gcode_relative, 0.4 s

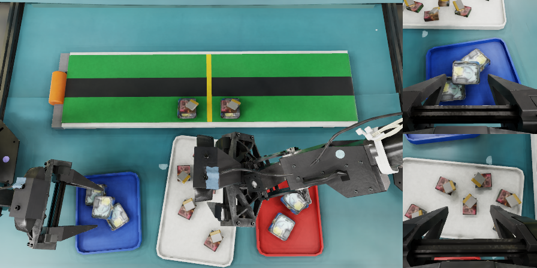R -46 -17 62, 2 53 -84, 100 -3 1, 60. L -87 205 33, -6 -81 -59, -100 8 0, 62. Camera -133 0 685, 28 0 -96, 0 -100 0

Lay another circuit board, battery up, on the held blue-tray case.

T1 G91 G1 X0.3 Y-0.3 Z-6.0 A-0.1 B0.3 C0.1 S45.4
T2 G91 G1 X-0.6 Y-0.3 Z0.8 A0.4 B0.1 C0.0 S20.8
